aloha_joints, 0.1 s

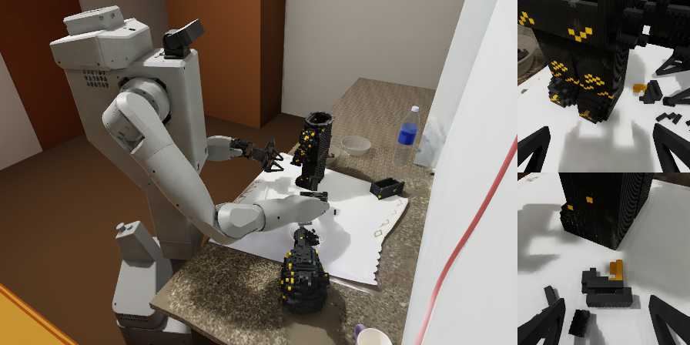R joints -45 -21 72 65 -29 -4 47, 586 124 33, -4 86 -51, 100 3 -1, 74. L joints -32 3 4 -126 4 26 -1, 441 253 122, 92 2 -38, 2 -100 -2, 89. Camera 450 -1053 964, -7 82 -56, 100 9 0
[-0.557, 0.059, 0.065, -2.192, 0.066, 0.459, -0.010, 0.99, -0.779, -0.367, 1.260, 1.137, -0.501, -0.062, 0.812, 0.82]

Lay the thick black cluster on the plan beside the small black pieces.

[-0.557, 0.062, 0.072, -2.192, 0.070, 0.461, -0.006, 0.99, -0.775, -0.351, 1.263, 1.121, -0.494, -0.048, 0.799, 0.82]
